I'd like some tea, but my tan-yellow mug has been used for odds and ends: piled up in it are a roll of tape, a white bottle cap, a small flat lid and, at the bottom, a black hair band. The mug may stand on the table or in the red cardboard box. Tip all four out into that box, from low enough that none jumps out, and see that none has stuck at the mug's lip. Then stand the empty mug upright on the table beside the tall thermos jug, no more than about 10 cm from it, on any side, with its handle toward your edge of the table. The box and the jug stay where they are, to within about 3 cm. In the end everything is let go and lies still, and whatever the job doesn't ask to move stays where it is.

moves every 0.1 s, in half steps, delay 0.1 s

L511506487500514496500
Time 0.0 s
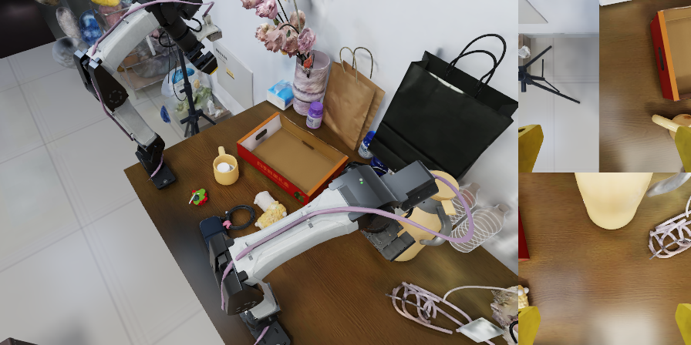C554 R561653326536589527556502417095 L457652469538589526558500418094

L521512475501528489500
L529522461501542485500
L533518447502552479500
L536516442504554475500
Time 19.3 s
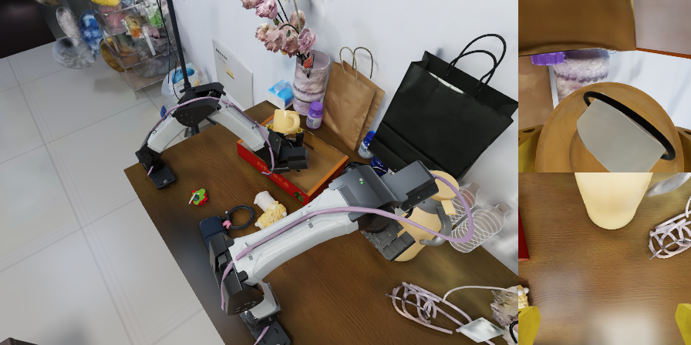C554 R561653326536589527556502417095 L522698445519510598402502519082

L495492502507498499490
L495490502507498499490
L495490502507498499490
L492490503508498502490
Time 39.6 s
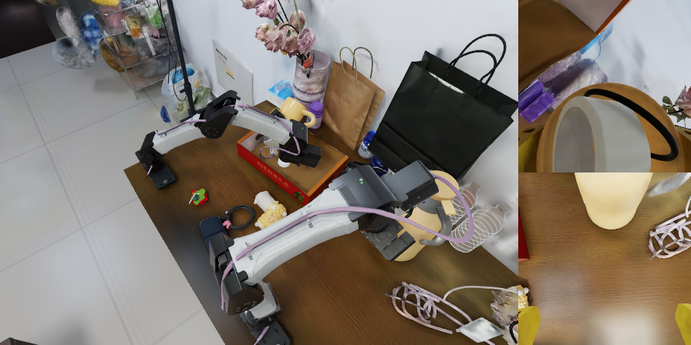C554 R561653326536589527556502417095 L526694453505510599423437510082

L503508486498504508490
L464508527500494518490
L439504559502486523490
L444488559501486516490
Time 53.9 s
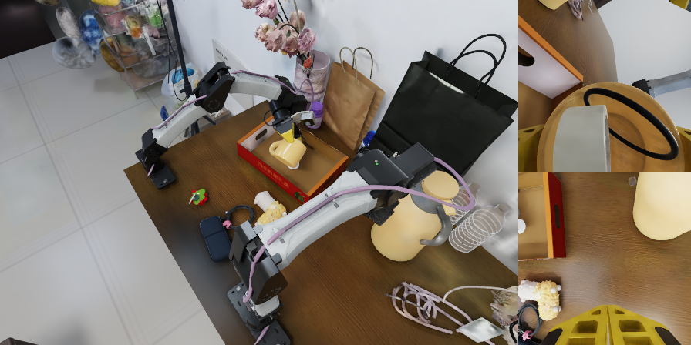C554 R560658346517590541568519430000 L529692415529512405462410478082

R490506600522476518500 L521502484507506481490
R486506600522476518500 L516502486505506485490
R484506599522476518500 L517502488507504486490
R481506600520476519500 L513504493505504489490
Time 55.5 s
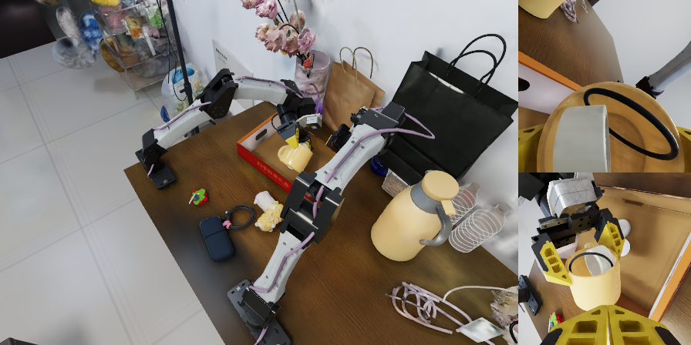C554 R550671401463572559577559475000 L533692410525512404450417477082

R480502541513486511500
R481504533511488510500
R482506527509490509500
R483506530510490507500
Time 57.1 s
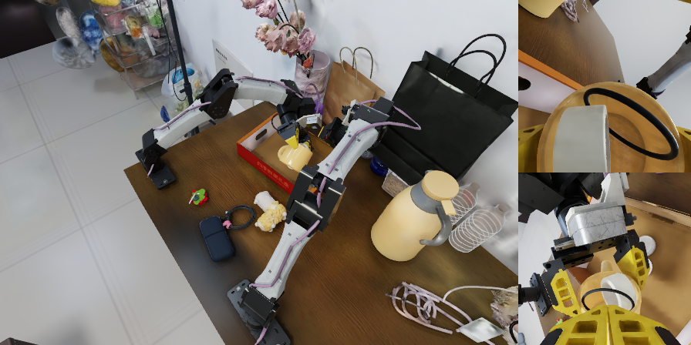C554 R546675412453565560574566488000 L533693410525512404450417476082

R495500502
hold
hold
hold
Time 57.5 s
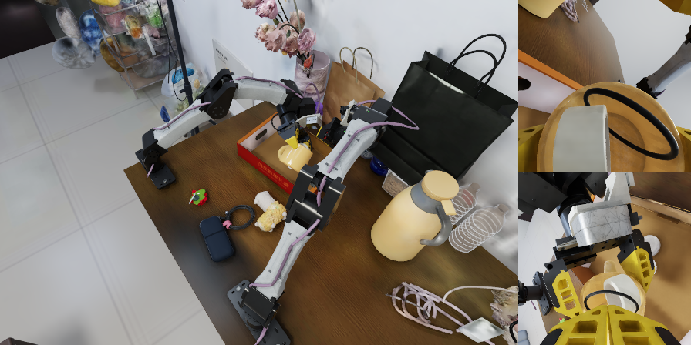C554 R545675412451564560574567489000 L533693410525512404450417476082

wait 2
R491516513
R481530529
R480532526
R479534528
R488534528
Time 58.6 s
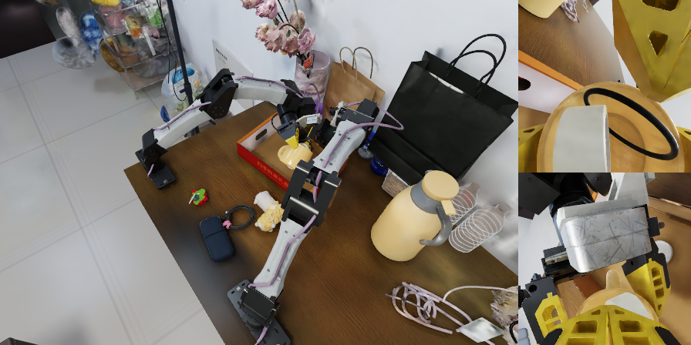C554 R539682419449563559573568491000 L533693410525512404450417476082

R493520496497504496500
R496510491500504496500
R496496489502504492500
R495488488504504491500
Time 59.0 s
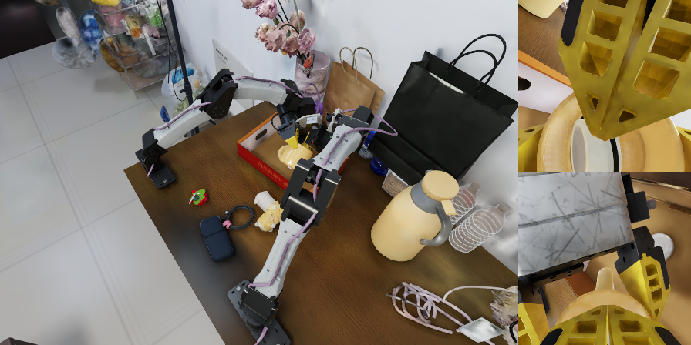C554 R537689418448563557571569489000 L533693410525512404450417476082

R493480487504504491500
R496474491506504492500
R499474493504504491500
R501478494504504493500
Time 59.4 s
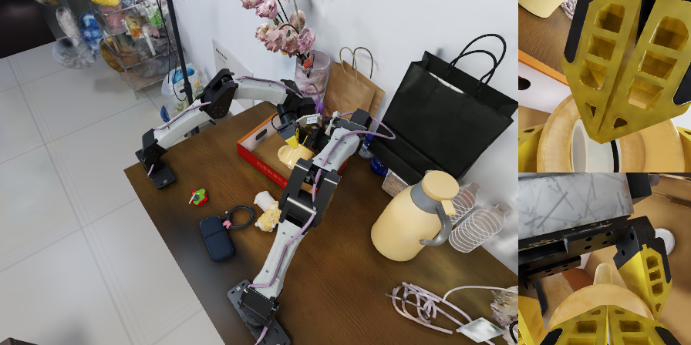C554 R536690417448563558572569489000 L533693410525512404450417476082

R501480494502504492500
R501480494502504492500
R501478494502506492500
R500480496503504495500
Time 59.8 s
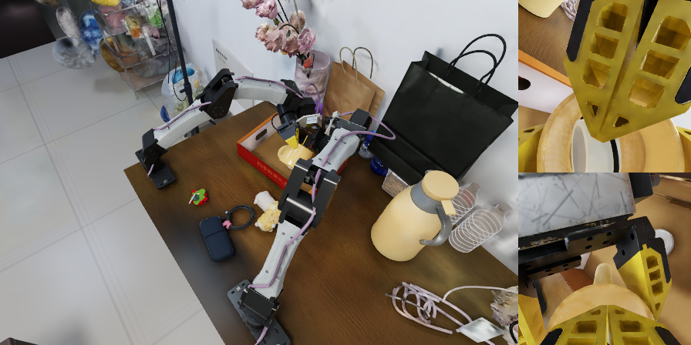C554 R536689417449563559573568490000 L533693410525512404450417476082

R503486499
R504498502
R502508501
R502508501
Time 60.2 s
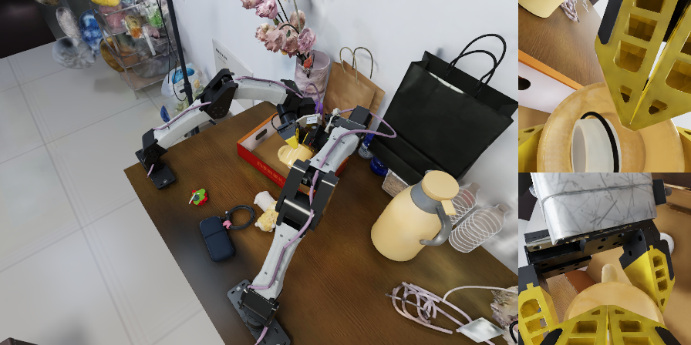C554 R536686416451563560574566490000 L533693410525512404450417476082

R500506500
R500506500
R500506500
R500506500
R500506500
R500506500
R500506500
R500506500
R500506500
R500506500
R500506500
R500506500
R500504500
R500506500
R500504500
R500504500
hold
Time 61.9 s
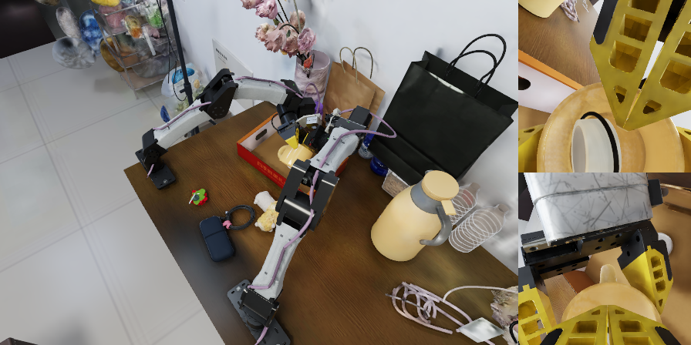C554 R536687416452564560574566489000 L533693410525512404450417476082

hold
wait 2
R510480480496500500500
R520462463493500501500
R533448447491504496500
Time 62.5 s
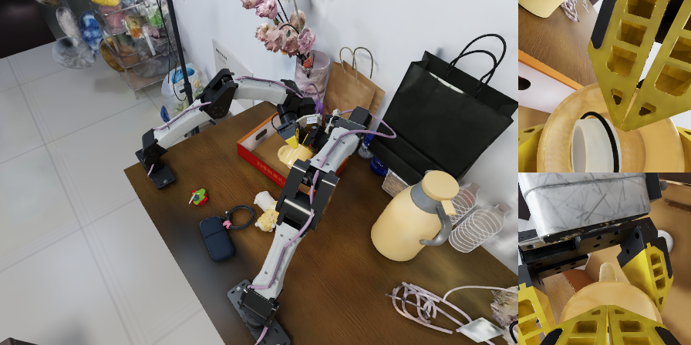C554 R536687416451564559573567488000 L533693410525512404450417476082

R548444435490510488500
R545456433489512486500
R537446425489512481500
R535428421495514475500
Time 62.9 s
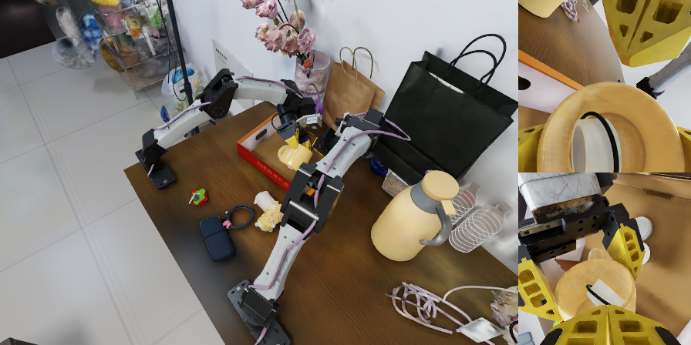C554 R543684408454569556572566479000 L533693410525512404450417476082

R532426422497514474500
R533434416495516475500 L500500500494498521490
R533446411490516475500 L500500500488494541490
R530460417488516479500 L498500499488494552490
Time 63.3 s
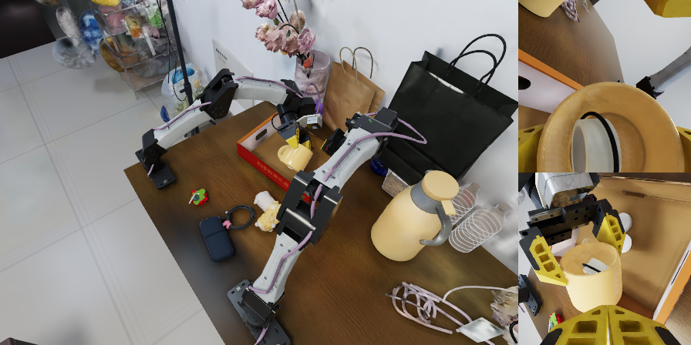C554 R548675398465574558576559472000 L533693411525512404453415477082

R528462411487518476500 L496502498481490575490
R526460408487518476500 L496498498475488595490
R523460413489518477500 L496498500473488598490
R525458410488518474500 L496490500473486605490
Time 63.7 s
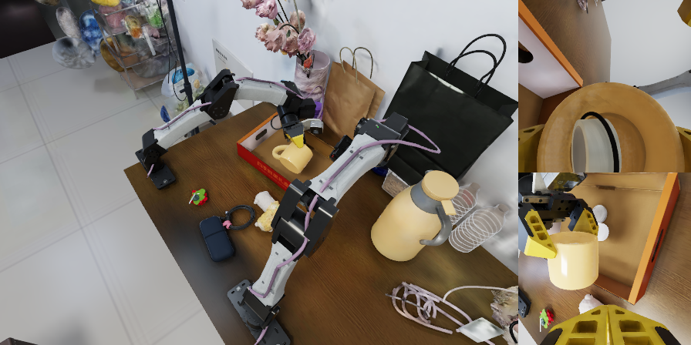C554 R552671386475579556576551461000 L534694411525513404486402484082

R525462405488520474500 L496490500471486613490
R520466410487518476500 L495490497472486607490
R520466405487520476500 L495490497472486611490
R519466404487520473500 L495490497470486615490
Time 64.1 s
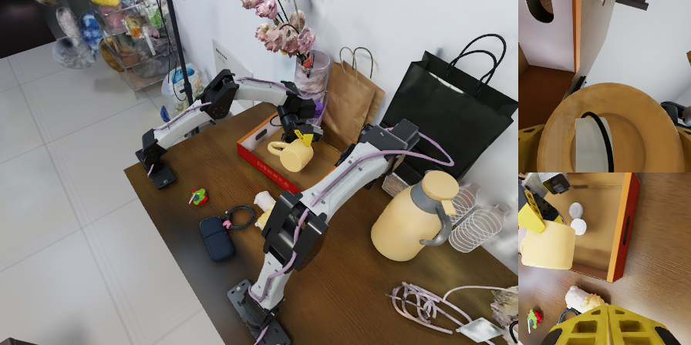C554 R556667374488584553575543450000 L534695411525513404537407497082

R516470410486518475500 L496482500472486607490
R516468405486520475500 L496480500473486609490
R513468402484520474500 L494482499470486615490
R511472405485518477500 L495482497472488607490
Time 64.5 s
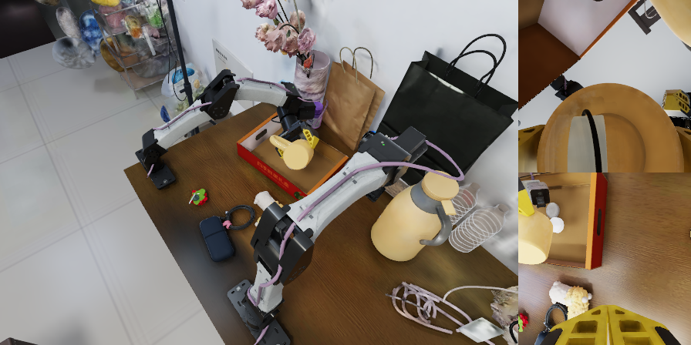C554 R559664362500588548573533440000 L534695411525513404578439512082

R510470404484520474500 L495482497472486611490
R509468402484520474500 L495482497469486616490
R506472407483520476500 L494488499472486611490
R504470406483520476500 L494486499474488601490
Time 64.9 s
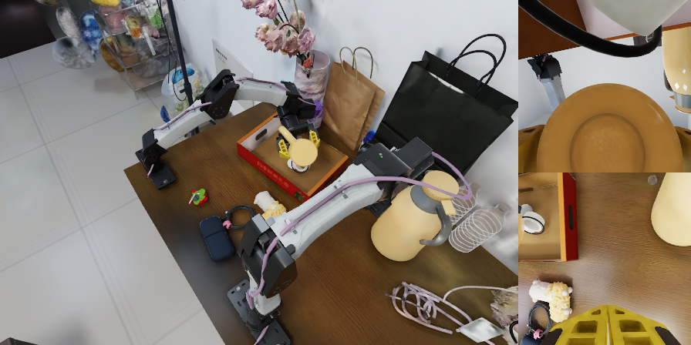C554 R561660349513590542568523430000 L534695411525513404596488524082

R502474411484518479500 L494486499476490589490
R502476416484516479500 L494486499480490577490
R500478428487514482500 L495488497484492564490
R498480441488512483500 L495492497489494544490
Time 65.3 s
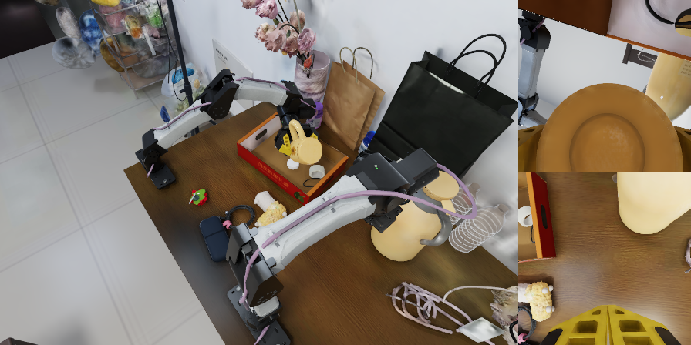C554 R562657338523591535562513423000 L534694411525513404591530528082

R496482449490510484500 L495488497495498524490
R496482453491508487500 L494484499497498510490
R496482458493508487500 L494482499
R496482462495508487500 L494484499
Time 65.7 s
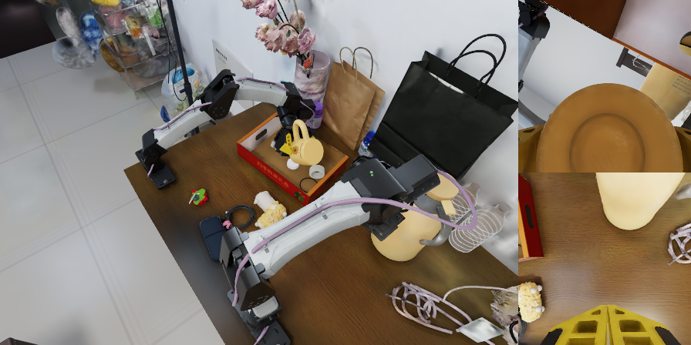C554 R562656332528591531559509420000 L534695411525513404586543528082

R495480464495506487500 L494482499
R495480466495506487500 L495478497
R496480467495506487500 L496476498
R497484474495504488500 L496478498
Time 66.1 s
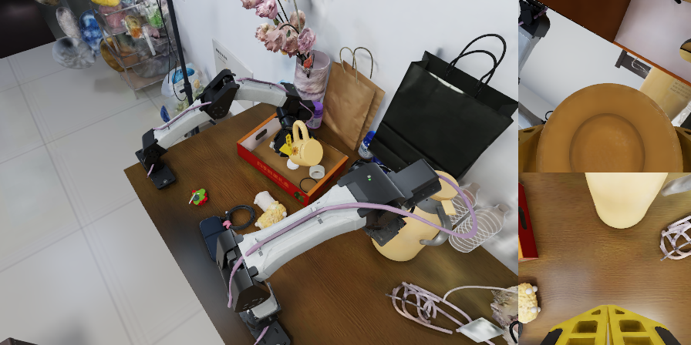C554 R562655329531590529557507418000 L534695411525513404584546528082

R495486478495504488500 L500486500
R495488482496502491500
R495488482496502491500 L500508500
R496488485496502491500 L500508500
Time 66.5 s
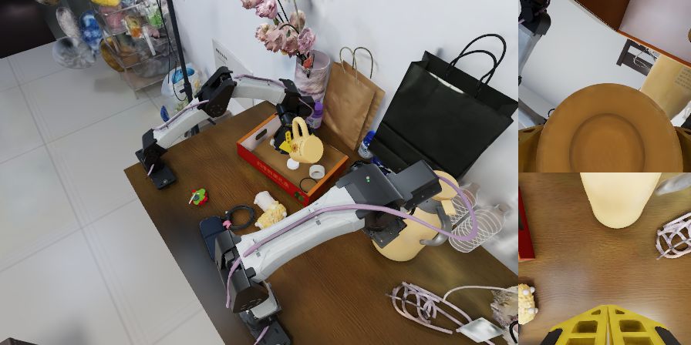C554 R562654328532590528556506417000 L534692411525513404585543529082

R496488485496502491500 L500508500
R495488487497500492500 L500506500
R498492490 L500506500
R500498496 L500506500
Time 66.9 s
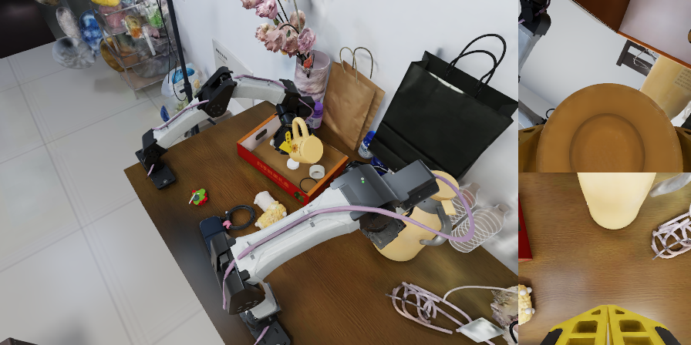C554 R561652327535589528556504417000 L534692411525513404585543529082

R503504499 L500506500
R502504501 L500506500
L500506500
L500504500
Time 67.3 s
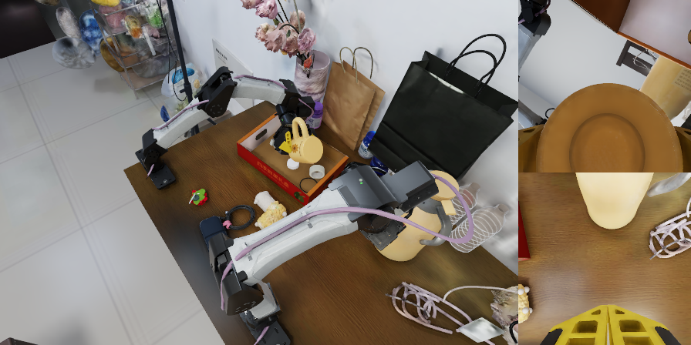C554 R561653326536589527556503417000 L534692411525513404585544529082

L500504500
L500504500
L500504500
L500504500
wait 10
L503506495509504491490
L504510488518506482490
L504512482528510471490
L506514474537514465490
L507506468540516460490
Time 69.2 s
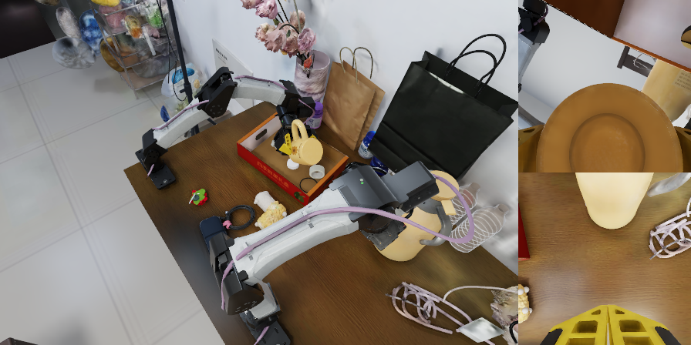C554 R561653326536589527556503417000 L534694410524517404589536529082

L508498466542516456490
L509488469541516453490
L510480471542516452490
L512470472544516448490
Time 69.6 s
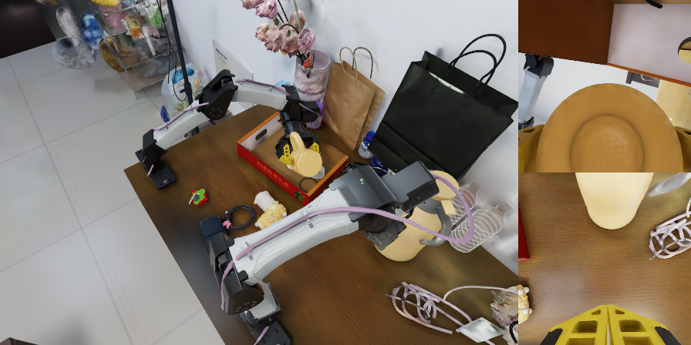C554 R561653326536589527556503417000 L535699404520528406595519525082

L513466473542516447490
L514466471542516447490
L518468473540516446490
L518470473541516449490
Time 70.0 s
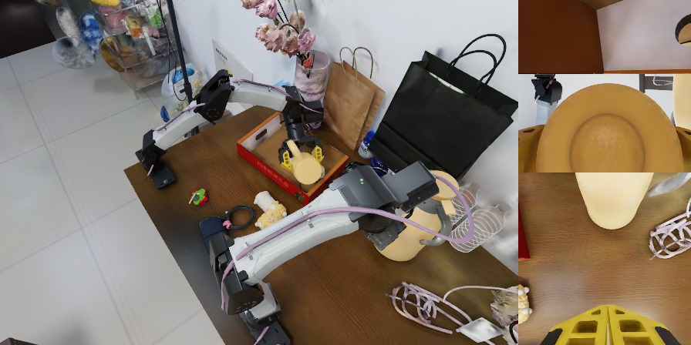C554 R561653326536589527556503417000 L536699399518539410598496518082

L521470475541516449490
L523468476540516446490
L525464477541516444490
L529458478540516442490
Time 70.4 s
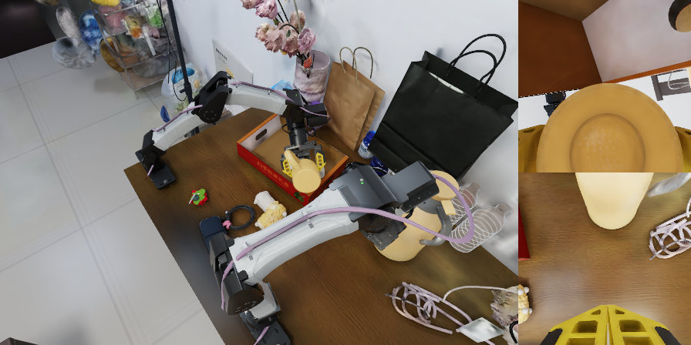C554 R561653326536589527556503417000 L537700394517549414597478507082

L531456478540516442490
L533458478539516444490
L536458478541516444490
L539456479542516443490
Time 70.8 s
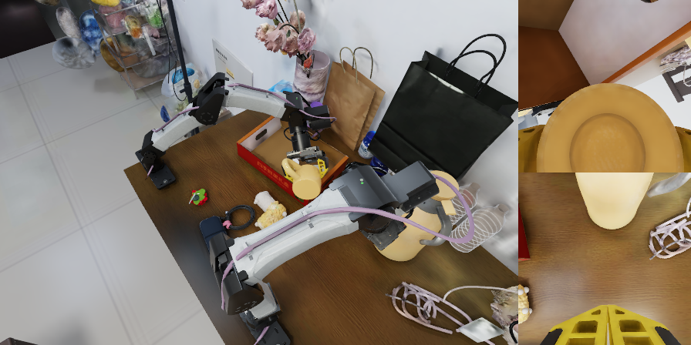C554 R561653326536589527556503417000 L538701389518558420591460492082

L546448480541516440490
L550448480542518438490
L553448479542518438490
L555450478542518438490
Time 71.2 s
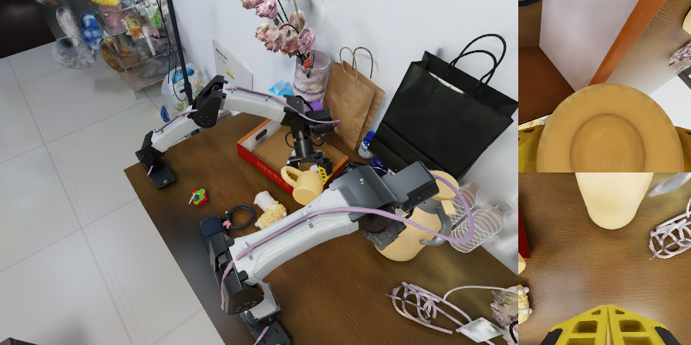C554 R561653326536589527556503417000 L540700384521565427582447476082

L556454481542516438490
L559460485542516438490
L562462488542516438490
L565458490542516438490
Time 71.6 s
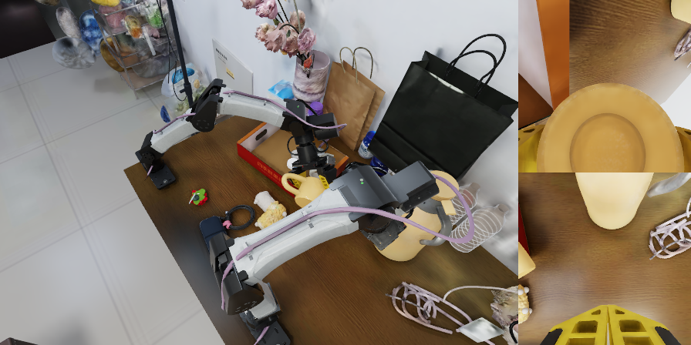C554 R561653326536589527556503417000 L543700379525572435567438458082

L568458489542514438490
L567466491544514439490
L564472492545512442490
L563472494545512442490
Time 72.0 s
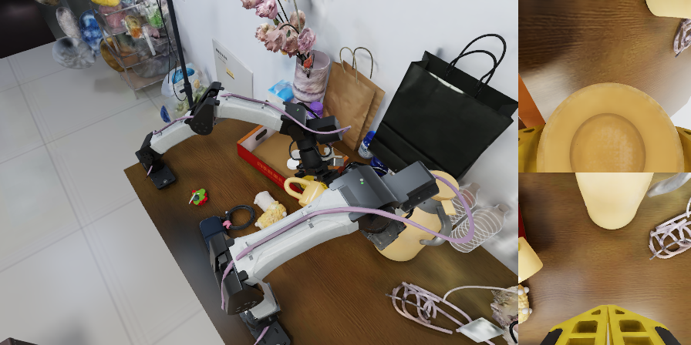C554 R561653326536589527556503417000 L546698375532576443549435442082

L565468494545512440490
L567466495545510440490
L567464495545510440490
L567464495545508440490
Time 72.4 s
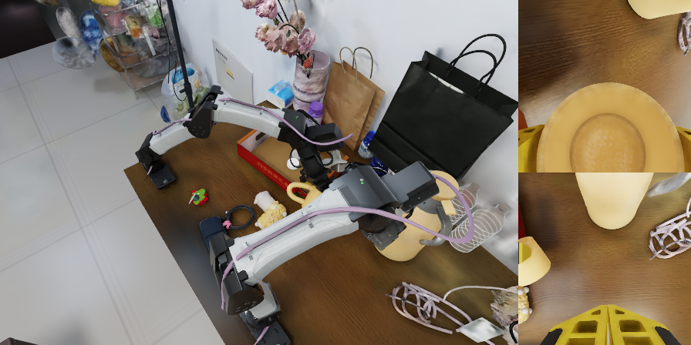C554 R561653326536589527556503417000 L549699371540578452531440427082

L566464493545508440490
L569462492546506438490
L572454489546504438490
L578448487545504435490
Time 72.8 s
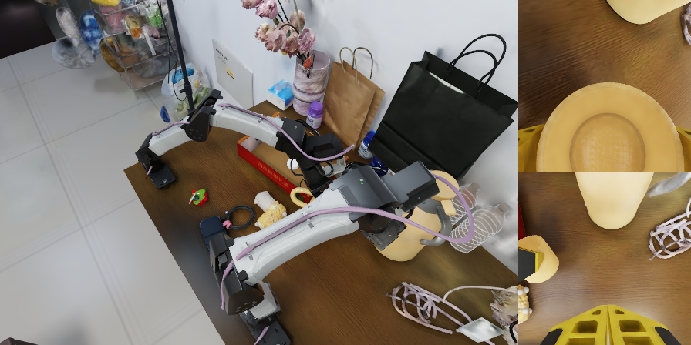C554 R561653326536589527556503417000 L552701368548579462514450414082

L580448486545502435490
L588456485545500435490
L589464486547498436490
L597470485546494434490
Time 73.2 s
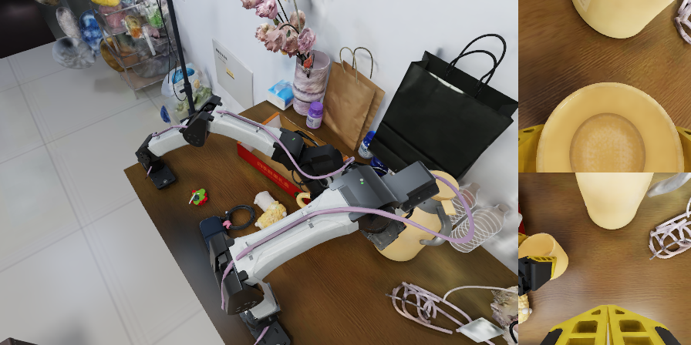C554 R561653326536589527556503417000 L556702363558576471499466406082

L603462486545492431490
L590468485543488436490
L574474481538484441490
L560460492528482447490
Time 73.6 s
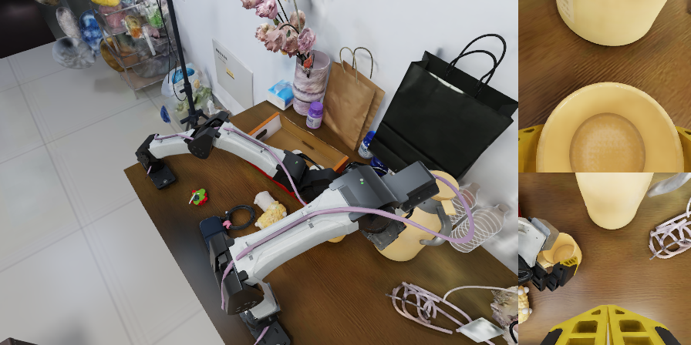C554 R561653326536589527556503417000 L561711358567572483489486402082

L543464481520484456490
L531470478515484461490
L528474476512484466490
L526474484509486469490
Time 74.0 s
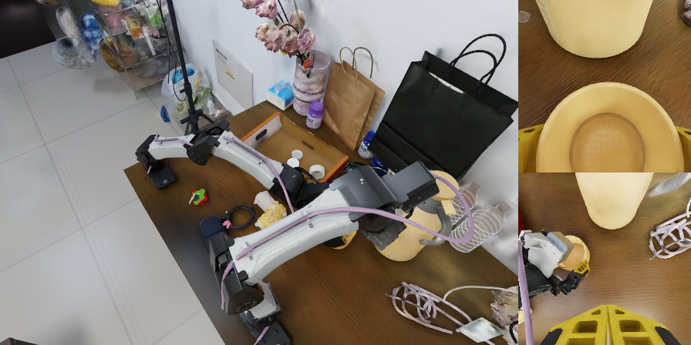C554 R561653326536589527556503417000 L563712352574566488488495401082

L526484493507486472490
L528494503507486477490
L527500509506486479490
L525506512507486481490
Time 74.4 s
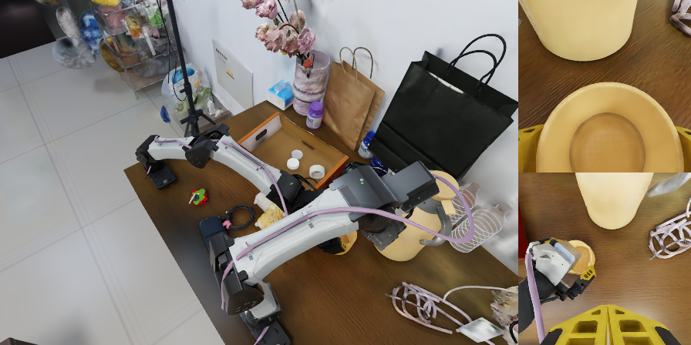C554 R561653326536589527556503417000 L562712348576563488487497401082

L522510515506486483490
L519516516507486486490
L518522518508486488490
L514526521509486491490
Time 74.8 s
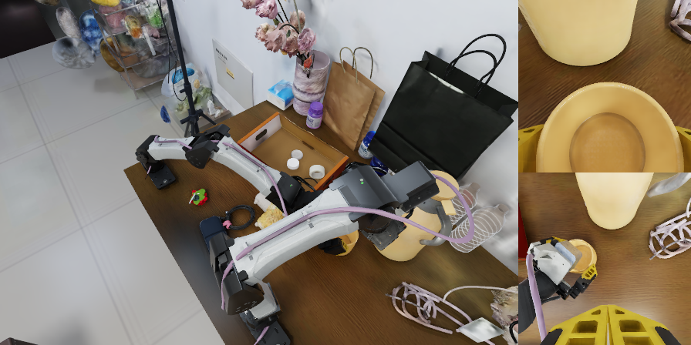C554 R561653326536589527556503417000 L563712348578561488487496401082

L513528522509486491490
L513528522509486491490
L512528521510486494490
L509528522510486494490
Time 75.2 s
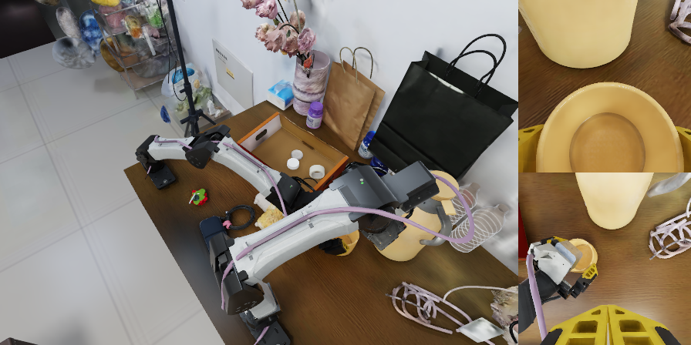C554 R561653326536589527556503417000 L564712348579560488487496401082

L509528522510486494490
L509528522510486494490
L507528521511488496490
L505526521509490500490
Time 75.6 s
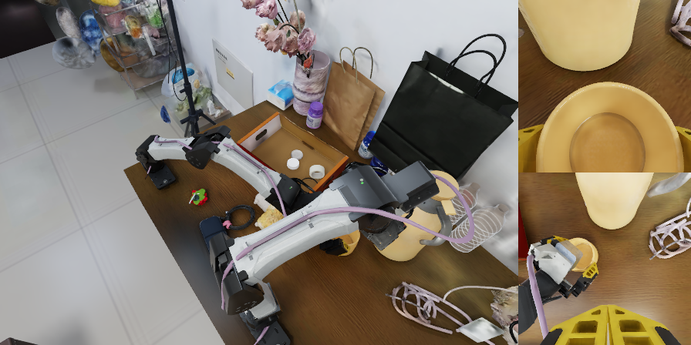C554 R561653326536589527556503417000 L565712348581558489489497401082

L502526519508492502490
L499526515505494503490
L499526515504494504490
L499526515504494504490
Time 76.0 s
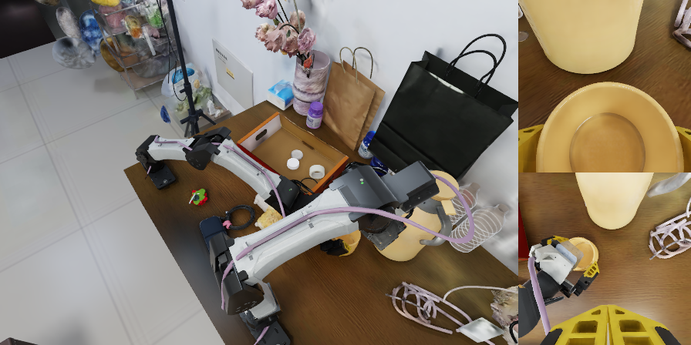C554 R561653326536589527556503417000 L565712348582556491490499401082

L497526514506494505490
R500500500500500500540 L499512506504498502514
R500500500500502500540 L499498497500502500512
R500500500500500500540 L496498498500500500510
